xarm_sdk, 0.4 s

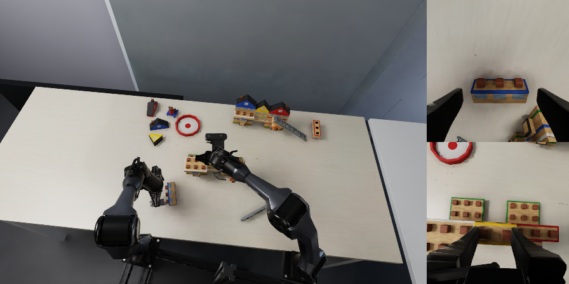R 347 56 154, 48 4 -88, 6 -100 -1, 45. L 214 265 64, 7 -25 -97, 97 26 0, 97. Camera -120 43 1056, 51 3 -86, 10 -99 3
right.set_servo_cartesian([347.3, 55.5, 153.9, -179.2, -28.9, 2.9])
right.set_gripper_position(391)
left.set_servo_cartesian([214.2, 265.5, 64.1, -179.8, 15.2, 105.2])
left.set_gripper_position(850)

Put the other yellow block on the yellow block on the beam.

right.set_servo_cartesian([346.8, 56.0, 156.4, -179.6, -28.5, 2.7])
right.set_gripper_position(298)
left.set_servo_cartesian([214.1, 265.6, 64.1, -179.8, 15.1, 105.2])
left.set_gripper_position(847)
